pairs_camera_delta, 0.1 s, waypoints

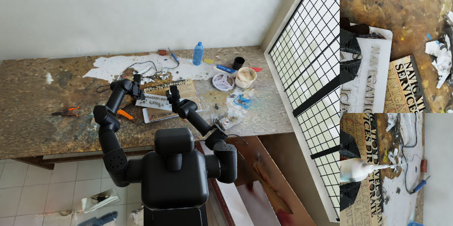R 15 -178 1432, -10 -53 84, 99 -13 4, 41. L -222 -111 1418, 4 16 99, 100 6 -5, 10. Camera 1240, -2 -45 -89

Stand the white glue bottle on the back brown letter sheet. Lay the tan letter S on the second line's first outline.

R: position x=-3 y=-1 z=-2 rotation rx=+0.2 ry=-0.1 rz=-0.1 grip=-10 | L: position x=+0 y=+1 z=+1 rotation rx=+0.1 ry=+0.1 rz=+0.1 grip=-10
